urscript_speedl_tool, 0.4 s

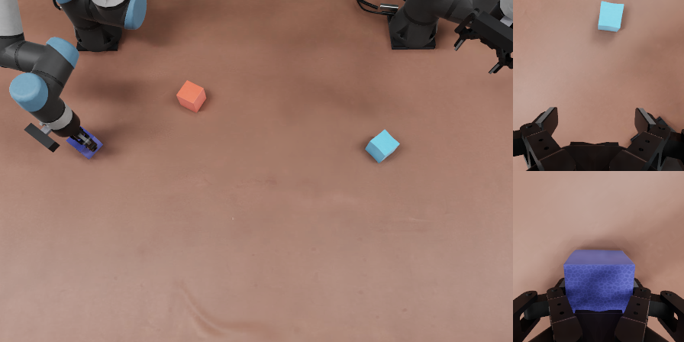R -528 1013 457, 0 100 0, -80 0 59, 56. L 492 733 534, 0 100 0, -72 0 69, 85. Camera 1047, -2 94 33, 100 2 0

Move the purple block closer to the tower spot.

speedl(in_tool([0.000, 0.000, -0.038, 0.00, -0.01, 0.00]), a=5) # right
rq_move(223) # right
speedl(in_tool([0.000, 0.000, 0.000, 0.00, 0.00, 0.00]), a=5) # left
rq_move(0) # left
